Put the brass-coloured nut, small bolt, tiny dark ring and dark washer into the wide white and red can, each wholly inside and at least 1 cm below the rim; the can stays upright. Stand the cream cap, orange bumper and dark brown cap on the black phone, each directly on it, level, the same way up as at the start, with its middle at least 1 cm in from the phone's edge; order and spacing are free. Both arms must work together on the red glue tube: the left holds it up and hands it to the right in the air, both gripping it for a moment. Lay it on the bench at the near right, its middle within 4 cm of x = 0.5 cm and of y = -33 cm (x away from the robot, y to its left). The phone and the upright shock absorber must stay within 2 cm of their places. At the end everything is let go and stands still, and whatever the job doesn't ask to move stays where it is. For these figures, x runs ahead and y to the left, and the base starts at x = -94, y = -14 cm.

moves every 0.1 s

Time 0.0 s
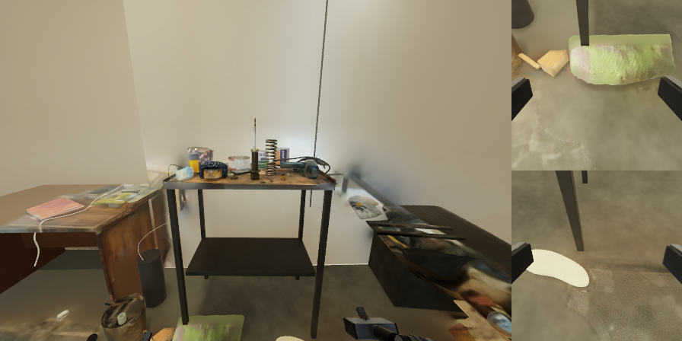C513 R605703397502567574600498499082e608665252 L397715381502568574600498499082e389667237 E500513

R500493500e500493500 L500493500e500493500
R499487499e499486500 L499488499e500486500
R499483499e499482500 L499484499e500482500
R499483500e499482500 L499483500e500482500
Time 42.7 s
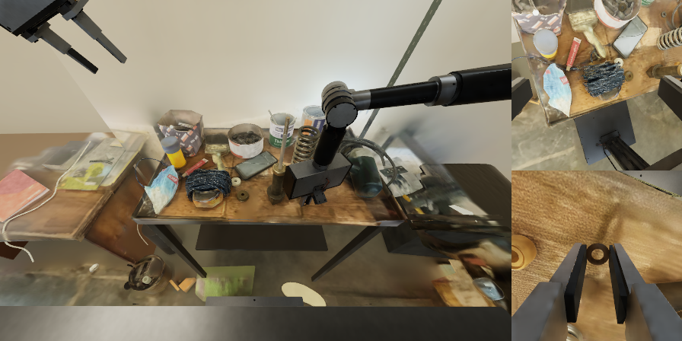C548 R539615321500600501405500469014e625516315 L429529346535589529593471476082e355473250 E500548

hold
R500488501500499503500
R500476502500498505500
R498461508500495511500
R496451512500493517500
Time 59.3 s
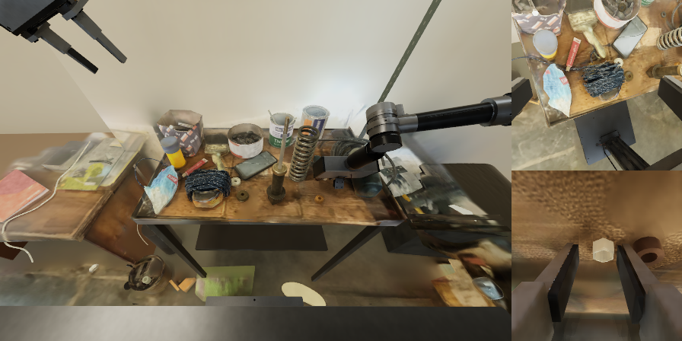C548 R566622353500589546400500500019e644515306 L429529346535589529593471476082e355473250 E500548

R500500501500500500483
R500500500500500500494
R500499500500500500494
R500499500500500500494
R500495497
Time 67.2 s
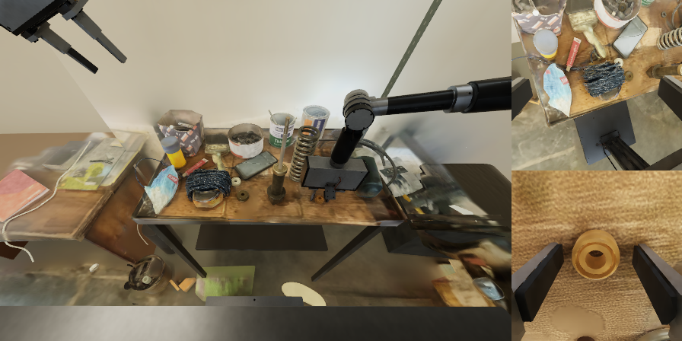C548 R554622330501600500400501509035e635517313 L429529346535589529593471476082e355473250 E500548

R500501500500500499475
R500500500500500500492
R500499500500500500493
R500499500500500500493
R500494500
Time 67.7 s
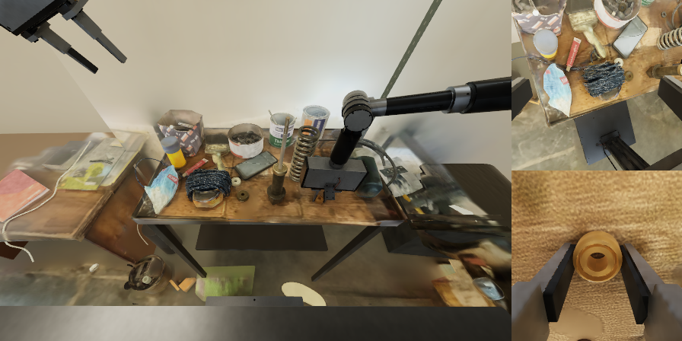C548 R553623329501600500400501509026e635517313 L429529346535589529593471476082e355473250 E500548

R501489500
R500482500
R499476500
R499485501
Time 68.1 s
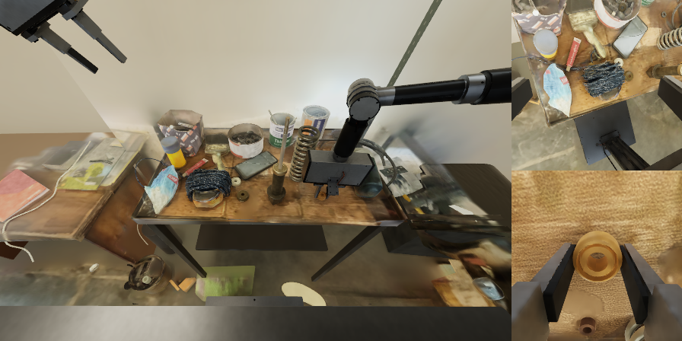C548 R553615329501600500400501509026e635514311 L429529346535589529593471476082e355473250 E500548

R500496502
hold
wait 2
R496489501499500500490
R492477503498501501490
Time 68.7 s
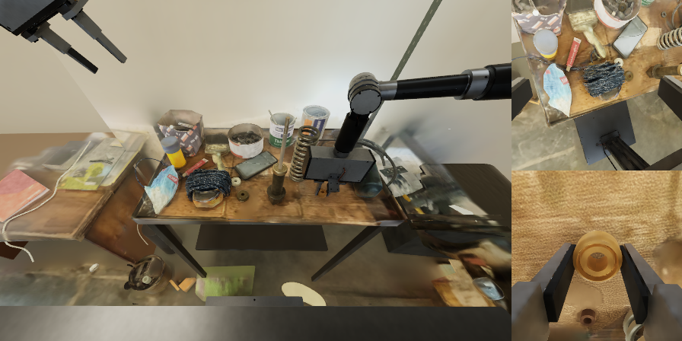C548 R553614329501600499400501510026e635514311 L429529346535589529593471476082e355473250 E500548

R483465506496501503490
R476456509493500505490
R469451513492500506490
R466450514490500506490
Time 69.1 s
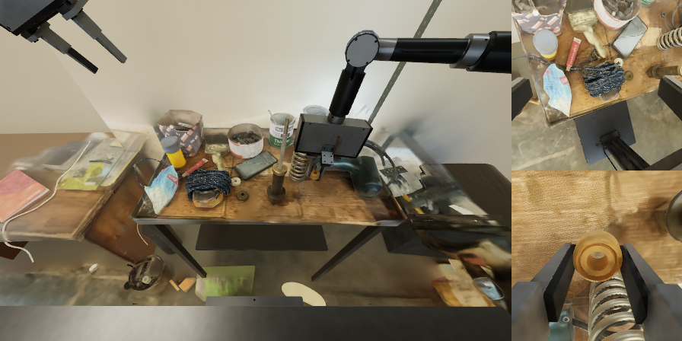C548 R542593334494599487401495511026e628512312 L429529346535589529593471476082e355473250 E500548

R463454514489499505490
R461458515489498504490
R462475520491498501490
R462490527494498498490
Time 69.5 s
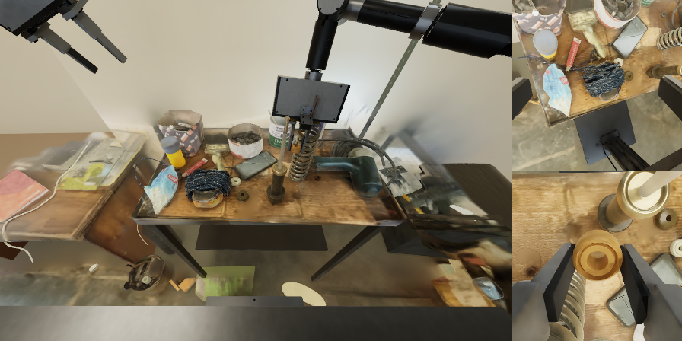C548 R526578342491596473401493509026e608513317 L429529346535589529593471476082e355473250 E500548

R464509533499498494490
R465523540503499492490
R470533541506499492490
R476540540509500492490
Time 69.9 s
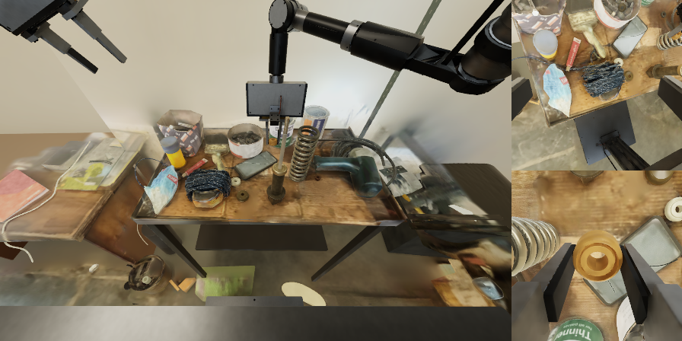C548 R513588360502598479400504508026e582521320 L429529346535589529593471476082e355473250 E500548

R485546537511501496490
R491550534512501499490
R501547525510500501490
R504544518509500503490
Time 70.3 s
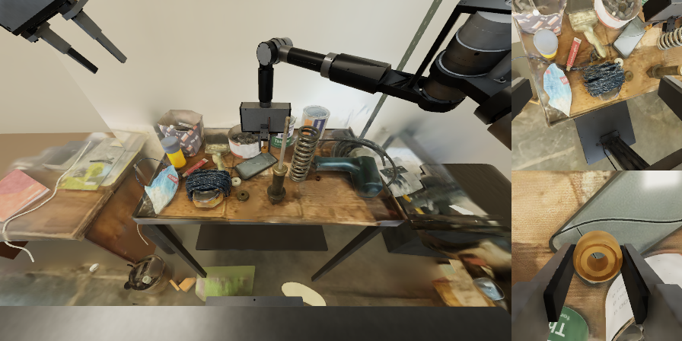C548 R510609374502600496400502509026e577528322 L429529346535589529593471476082e355473250 E500548

R505534510505501502490
R505523504502501501490
R502515502
R502509501
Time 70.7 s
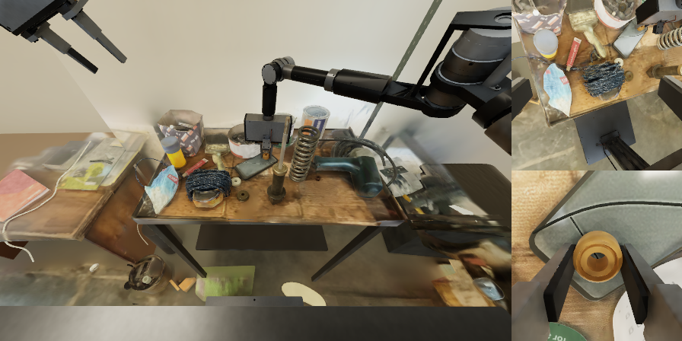C548 R511618376501600500400501510026e582532324 L429529346535589529593471476082e355473250 E500548

R501505500501500500514
R500501500501500500514e503505502
Re502505501
hold
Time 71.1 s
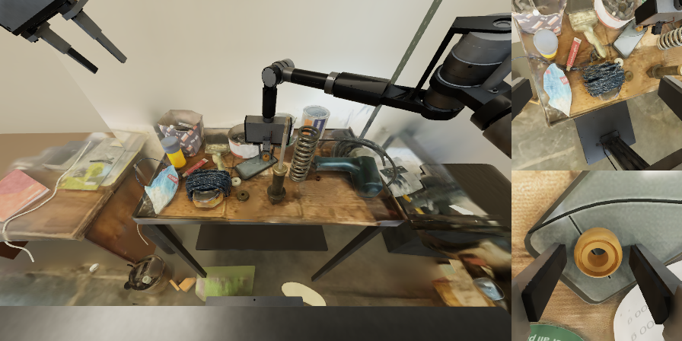C548 R511619376501600501400501509039e583533324 L429529346535589529593471476082e355473250 E500548

hold
hold
hold
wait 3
R502488500 L501497497500502501500
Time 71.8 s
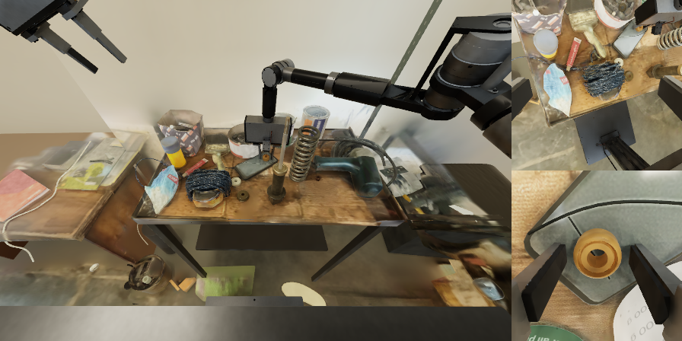C548 R512619376501600501400501510039e583532324 L429528346535589529593472476082e355473251 E500548

R504476500 L503495493500504502500
R510462501499498499500 L513511494500507504475e496506516
R517452501498496499500 L522527496500509506475e499508525
R523446501499496500500 L532540494500512507493
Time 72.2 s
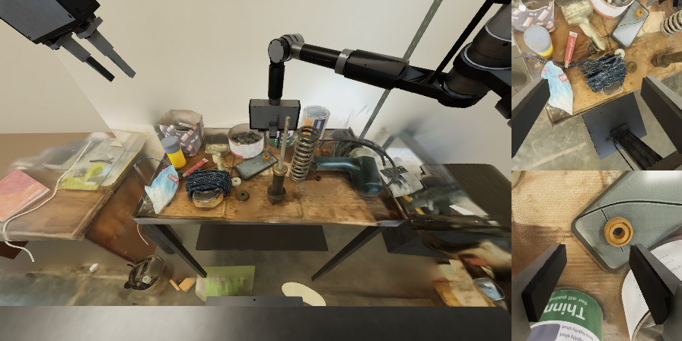C548 R517602376502600498400502506039e586525322 L436535343532591526591478465058e356474257 E500548

R528444500500496499500 L535548495500513509500
R530444498500495500500 L536552493499515510500
R530446496500494501500 L537550492499517510500e526503537
R533449489501495501500 L538550491499517510500e529506540
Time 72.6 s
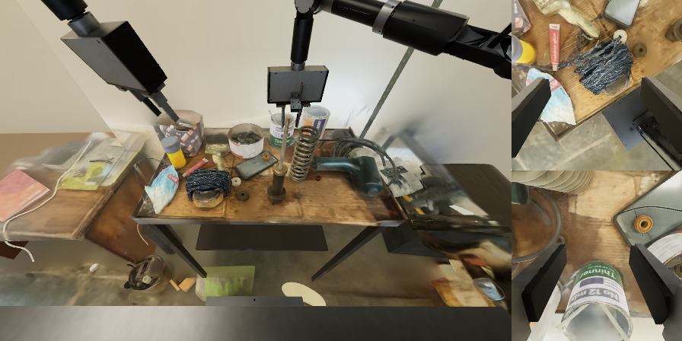C548 R531579374502600498400502498039e596513318 L452556341523595519583491444058e368474269 E500548

R534452482501495501500 L540550490498518510500
R533464469501496501500 L539549490498518510500
R532475459502497501500 L539550491498518509500
R531485451 L540549491497518509500
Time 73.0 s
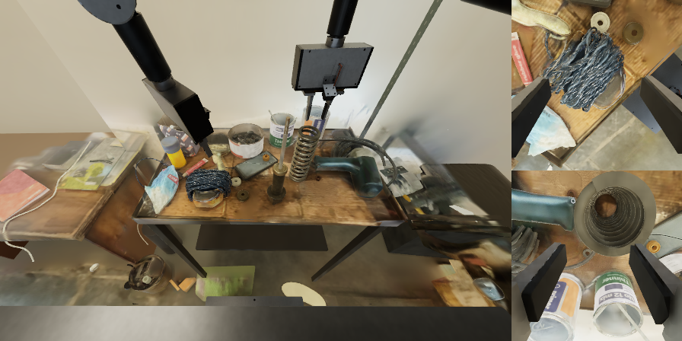C548 R544566358502600499400502492039e616503310 L469577337514598512565500424057e386477285 E500548

R530492446 L540549491497517509500
R527493450 L540550492497517508500
R525493456 L539550492496517507500
R519494469 L530549492495516507500
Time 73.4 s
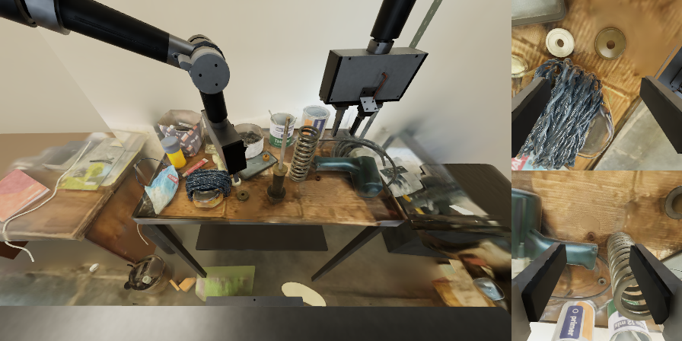C548 R555563338502600499400502492039e633498301 L485598335505600504543502410057e408486298 E500548

R514495478 L523549491494515507500
R506497489 L512537494496509504500
R501498498 L503527496498503501500
L500513498
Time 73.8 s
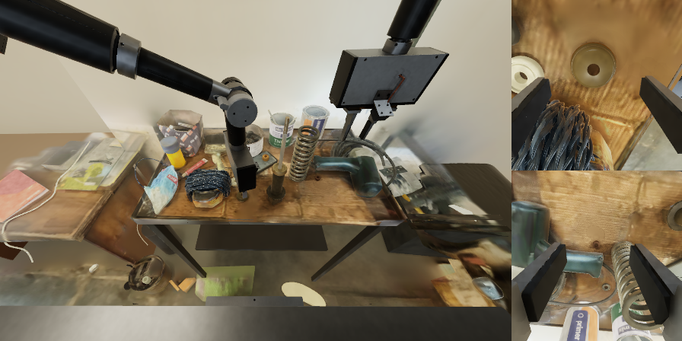C548 R558562334502600499400501492039e637497298 L490612333500600499532499405057e417494305 E500548

L500503500
hold
hold
hold
L500507501501501500500
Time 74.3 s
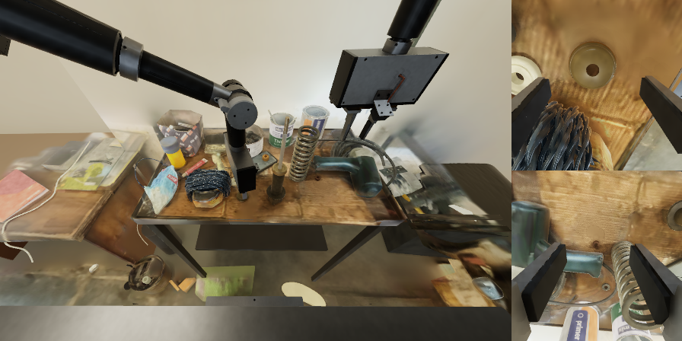C548 R558562334501600499400501492039e637497298 L490613333500600500532500405057e418495305 E500548

L501515502
L500516501
L500515500
L500512499
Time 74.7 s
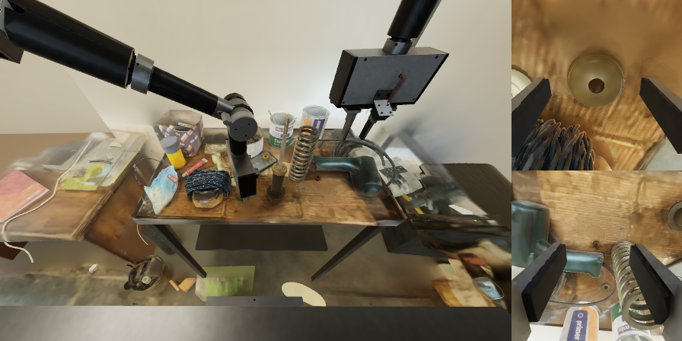C548 R558562334501600499400501492039e637497298 L491619333500600500531500405057e420497307 E500548

L500508499
L500504500
Le498504503
Le497503503
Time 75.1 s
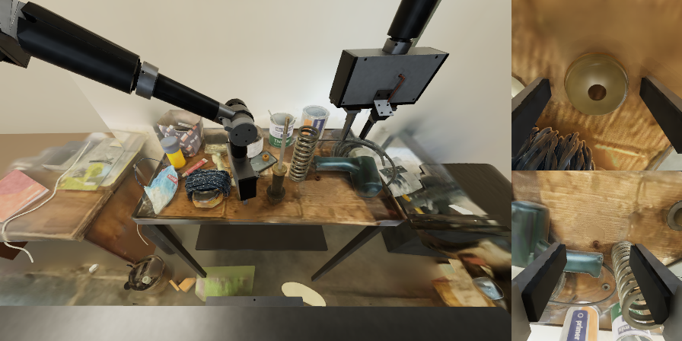C548 R558562334501600499400501492039e637497298 L490622333500600500531500405057e420499308 E500548

hold
hold
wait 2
L500500500500499500500
L500501500
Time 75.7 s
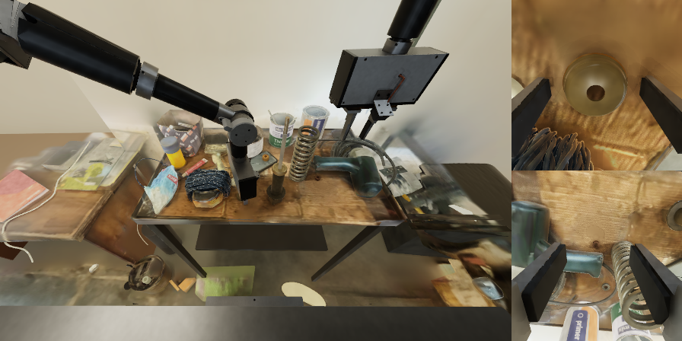C548 R558562334501600499400501492039e637497298 L491622333500600500532500405057e420499308 E500548

hold
L500502500
L500502500
L500502500e496505505
Le496506505
L500502499
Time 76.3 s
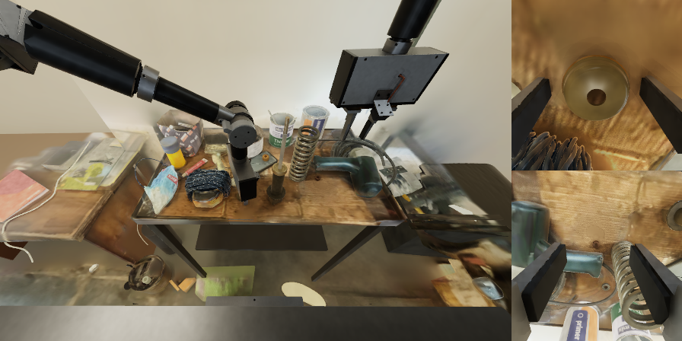C548 R558562334501600499400501492039e637497298 L491623333500600500532500405057e419500309 E500548

L500502500
L500502500
L500502500
L500502500
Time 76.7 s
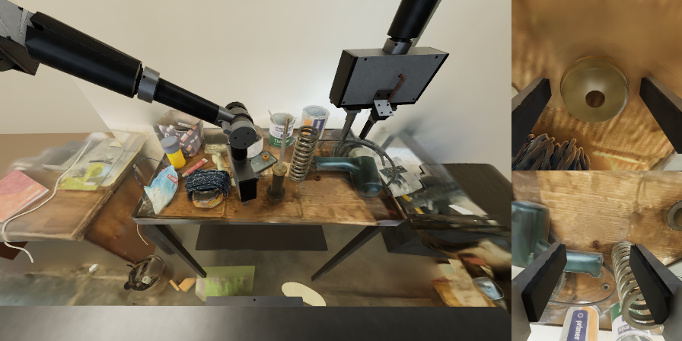C548 R558562334501600499400501492039e637497298 L491623333500600500532500405057e419501309 E500548

L500502499
L500502500e497505504
L500500500
L500500500
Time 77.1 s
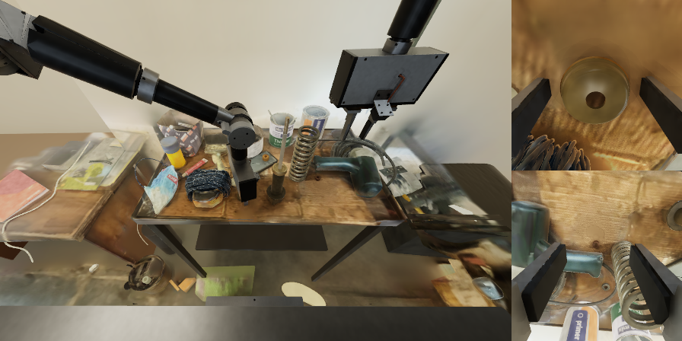C548 R558562334501600499400501492039e637497298 L491623333500600500532500405057e418502310 E500548

hold
hold
L500500500500500500478
L500500500500500500478
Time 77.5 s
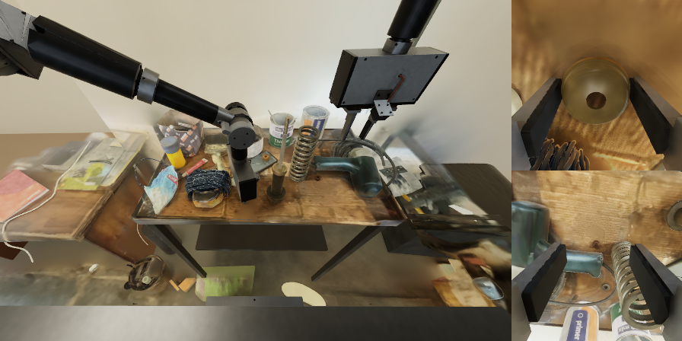C548 R558562334501600499400501492039e637497298 L491623333500600500532500405042e418502310 E500548

L499501501500500500493
L500500500500500500494
L500500500500500500494
L500495500500500500504
L500489500
L501482500
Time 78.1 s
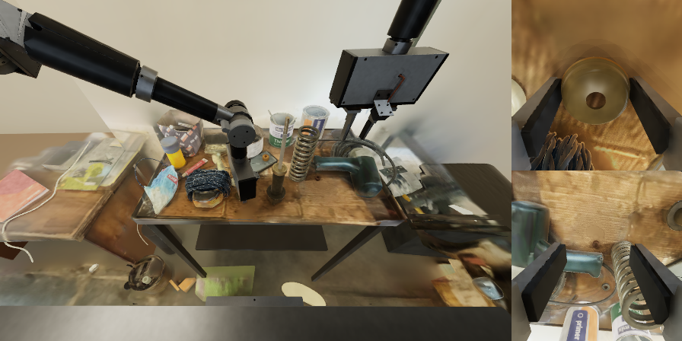C548 R558562334501600499400501492039e637497298 L490622333499600500531500405042e418502310 E500548

L501476500
L501485500
L501496501
hold
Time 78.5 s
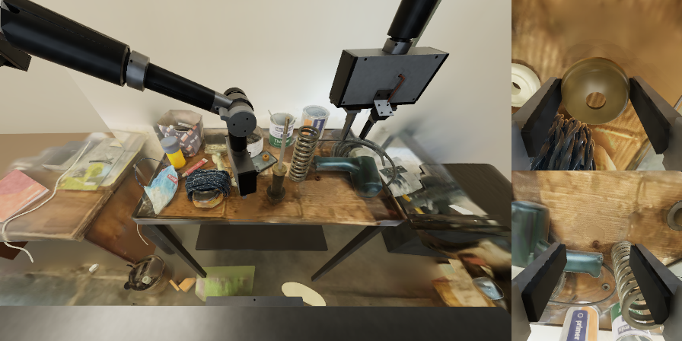C548 R558562334501600499400501492039e637497298 L491616333500600500531500405042e416499309 E500548

hold
L502495506500503500500
L505490512500505500500
L511495526500511500500
L515502538500517500500
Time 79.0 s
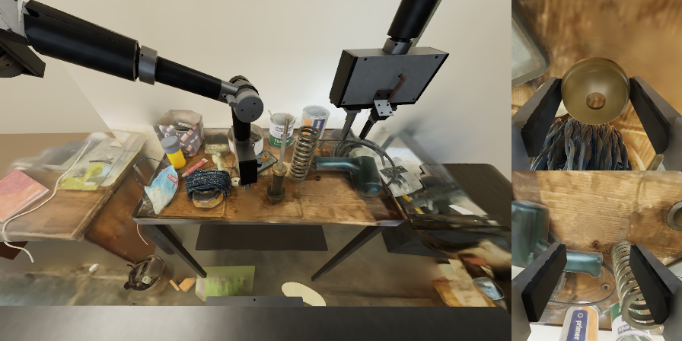C548 R558562334501600499400501492039e637497298 L493614342500600501518501402042e418504311 E500548

L517504541500517499500
L517504542500517500500
L516504542500518500500
L516504540499518499500
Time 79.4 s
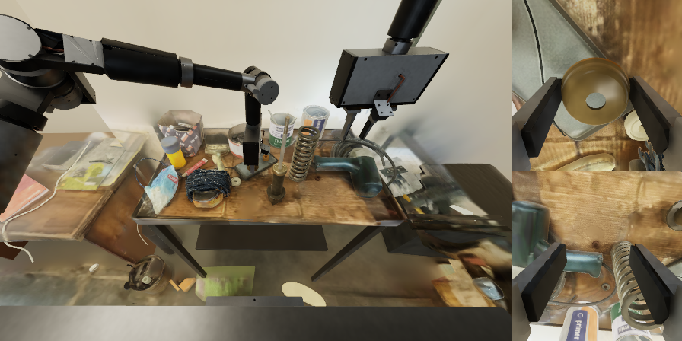C548 R558562334501600499400501492039e637497298 L500615362500600501489501401042e425517317 E500548

L512508529500511499500
L508514516500506500500
L503512507500504500500
L502509502e499512504
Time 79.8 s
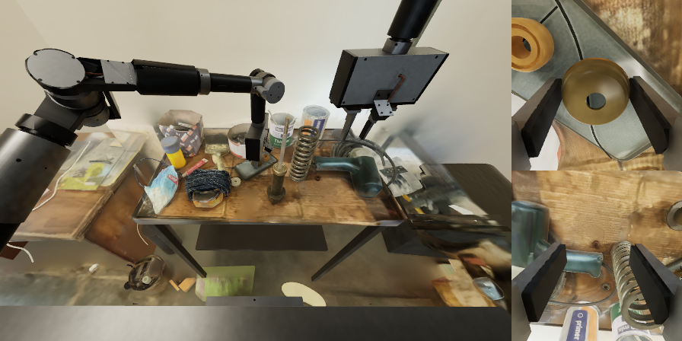C548 R558562334501600499400501492039e637497298 L503619368500600501479501402042e431525319 E500548

L500504500499500500514e499508503
L501501499499500500514
hold
hold
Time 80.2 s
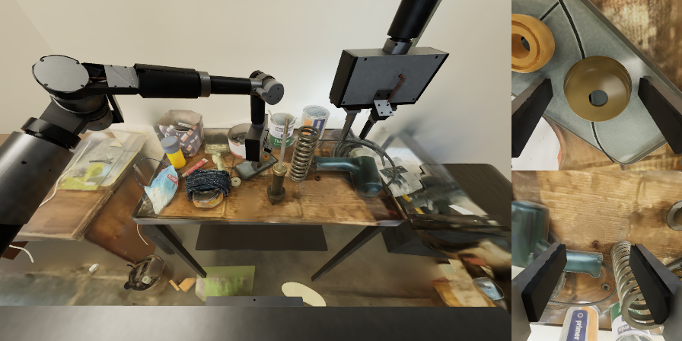C548 R558562334501600499400501492039e637497298 L502620368500600501480501402055e430527319 E500548

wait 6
L498490499500498500500
L497481497
L492483491501493500494
L485489486501488500494
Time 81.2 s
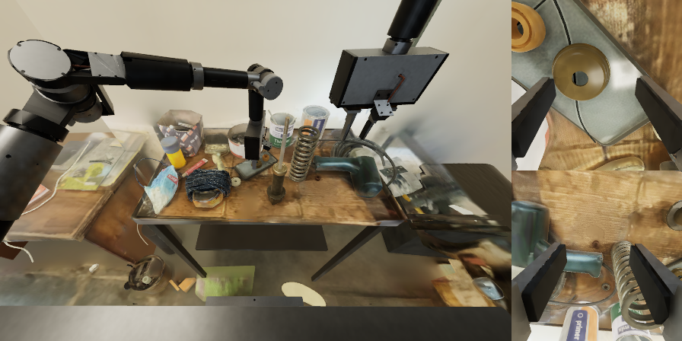C548 R558562334501600499400501492039e637497298 L500615365500600501488501401051e426521318 E500548

L479492482500485500500
L476495477500483500500
L476496478500484500500
L476497478500484500500e473482495
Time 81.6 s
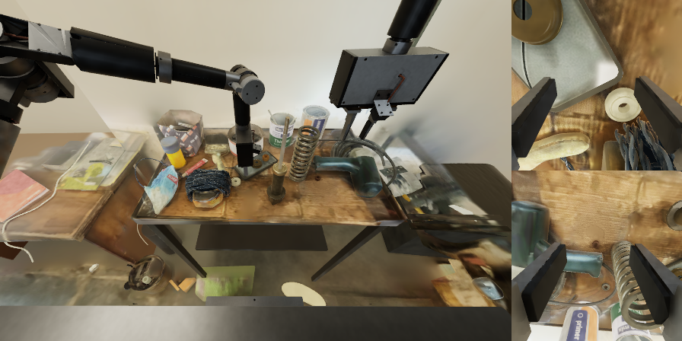C548 R558562334501600499400501492039e637497298 L491613355500600500514501401050e416511316 E500548

L477496479500485500500e475483494
L479493480500486500500
L486500488500490500500
L493509494500495500500
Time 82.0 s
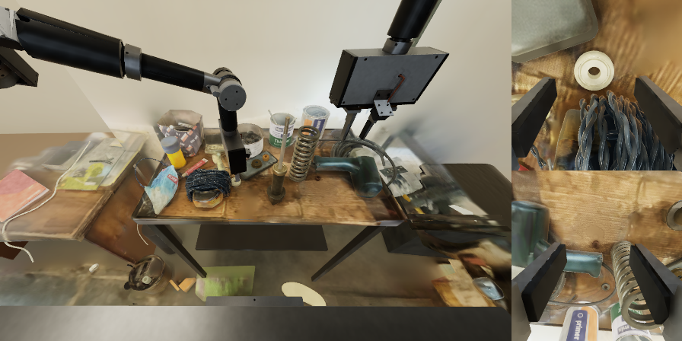C548 R558562334501600499400501492039e637497298 L484613348500600501531501405050e408506314 E500548

L497507497
L499502499
hold
hold
L500507503
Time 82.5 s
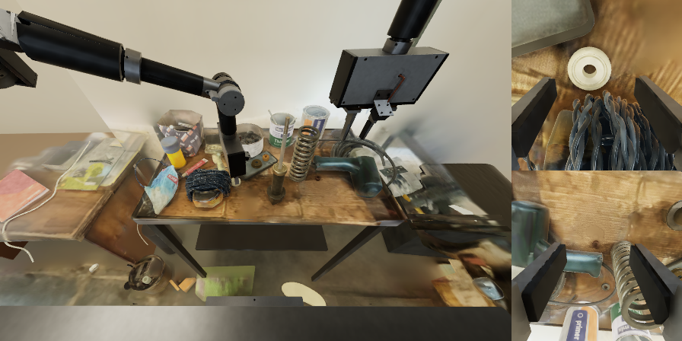C548 R558562334501600499400501492039e637497298 L483615347500600500532500405050e408506314 E500548

L501515505499501500500
L500517502
L500517501
L500513500
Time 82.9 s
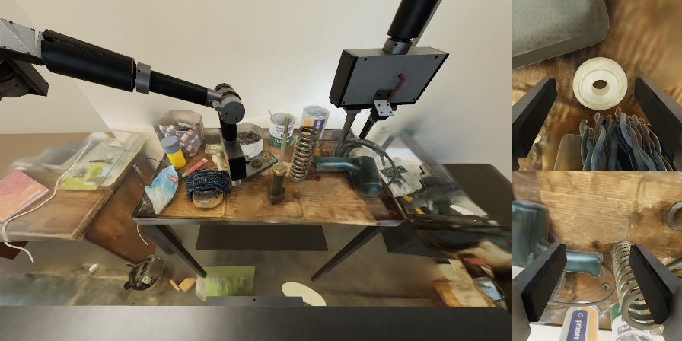C548 R558562334501600499400501492039e637497298 L483621349500600500531500405050e409510316 E500548

L500509499
L500504500500500500477
L500500500500500500477
L500499500500500500493
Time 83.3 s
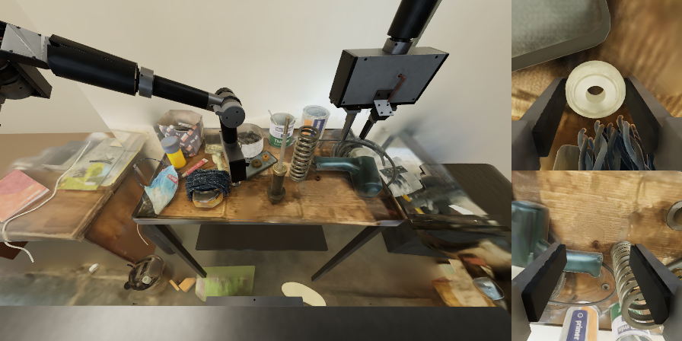C548 R558562334501600499400501492039e637497298 L483623349500600500531500405035e409511317 E500548

L500500500500500500493
L500500499500500500492
L502494501
L504489503
